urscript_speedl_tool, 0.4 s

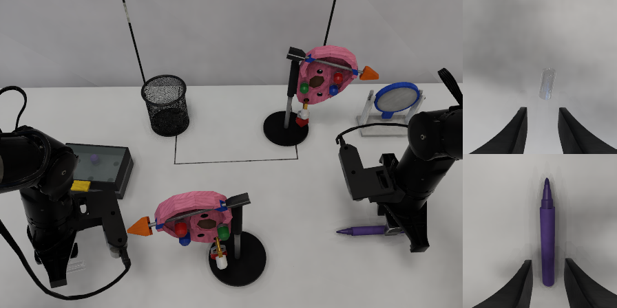R 253 583 316, 0 100 1, -4 -1 100, 29. L -275 570 254, -23 97 -8, 34 0 -94, 28. Camera 623, -1 78 62, 100 1 0

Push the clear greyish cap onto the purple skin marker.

speedl(in_tool([0.000, 0.000, 0.000, 0.00, 0.00, 0.00]), a=5) # right
rq_move(183) # right
speedl(in_tool([0.025, 0.008, 0.002, 0.04, 0.00, 0.14]), a=5) # left
rq_move(186) # left
